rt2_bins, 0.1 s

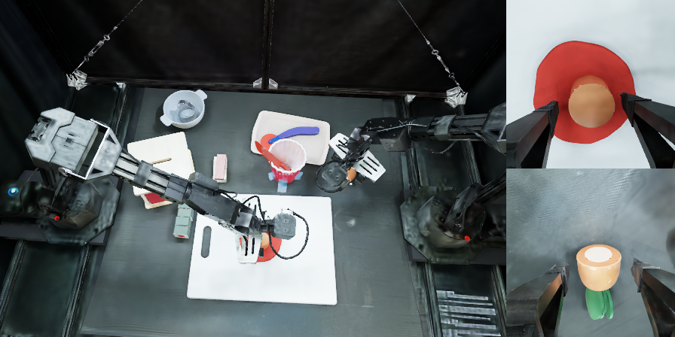R 137 -242 32, 0 0 -100, 69 72 0, 54. L -65 -7 42, 0 -32 -95, -100 1 -1, 54. Camera -310 3 958, 43 2 -90, 5 -100 1

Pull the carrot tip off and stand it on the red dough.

0 128 128 138 128 128 128 52 128 128 139 128 128 128 56
